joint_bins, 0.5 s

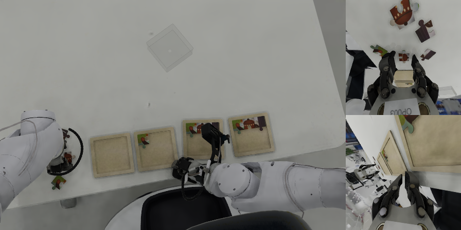R joints -52 -61 -11 -80 57 6 -17, 335 15 16, 43 56 -71, -42 -57 -71, 6. L joints 27 -56 23 -58 -121 42 21, 410 307 19, -3 0 -100, 100 -8 -3, 40. Camera 131 59 1392, 24 -4 -97, -18 -98 0

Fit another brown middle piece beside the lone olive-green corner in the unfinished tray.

128 128 128 128 128 128 128 16 131 125 129 133 131 125 124 71
